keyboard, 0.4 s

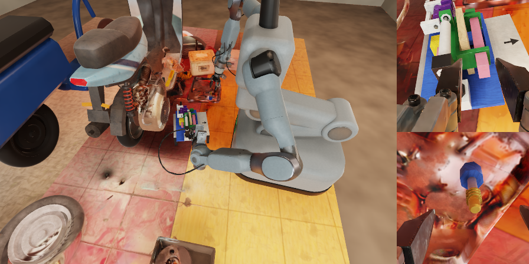R 117 1024 1331, -24 96 -12, 43 -1 -90, 72. L -16 867 758, -10 41 91, 98 18 3, 28. Camera 1126, 0 76 65, 100 0 0

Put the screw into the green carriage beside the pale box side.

R> a5 f19 s2 x41
